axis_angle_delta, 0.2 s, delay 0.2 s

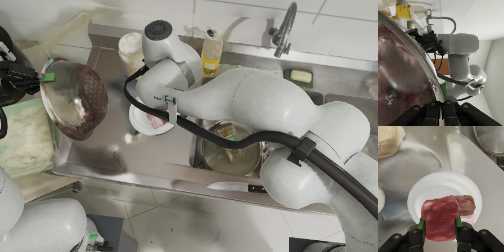R 489 172 397, 3 4 -100, -81 -59 -5, 43. L 403 463 583, 22 -97 -3, 0 -3 100, 5. Camera -13 43 1343, 38 2 -92, 11 -99 2

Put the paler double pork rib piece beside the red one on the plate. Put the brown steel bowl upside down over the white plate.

right position: 0.5 4.3 -2.1; rotation: 0.58 -0.09 0.81 1.3; gripper: 0.3
left gripper: 0.0
